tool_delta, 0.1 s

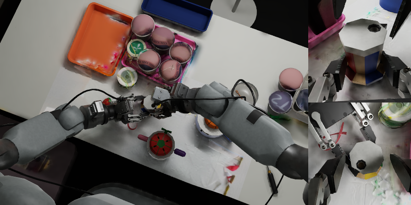R -7 1242 256, -53 83 17, 30 -1 95, 64. L -17 1298 254, 81 52 26, 30 0 -95, 47. Camera 1317, 0 98 20, 100 0 0

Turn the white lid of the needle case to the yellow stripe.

R506495496495501509501 L499504499508500494455
